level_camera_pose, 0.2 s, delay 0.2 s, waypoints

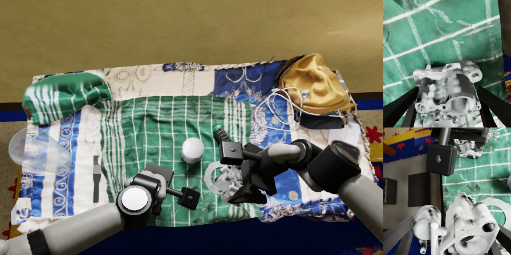R 124 698 133, -58 78 -26, -1 31 95, 73. L -51 829 132, 0 100 -2, -31 -2 -95, 63. Camera 881, 5 93 36, 100 -5 0
R531674283442578474499531595073 L487707283500600498469498405063

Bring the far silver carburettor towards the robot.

R532676283435571473502537593056 L488707284500600500469500405046
